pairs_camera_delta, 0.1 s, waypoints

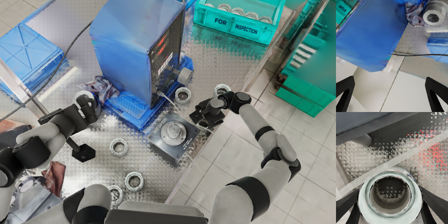R 153 43 1196, -27 58 77, -56 -75 37, 69. L -239 -8 747, 9 -42 90, -88 38 27, 89. Camera 1115, 1 -44 -90

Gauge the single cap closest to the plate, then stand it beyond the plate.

R: position x=-8 y=-38 z=-14 rotation rx=+0.3 ry=-0.3 rz=+0.0 grip=-41
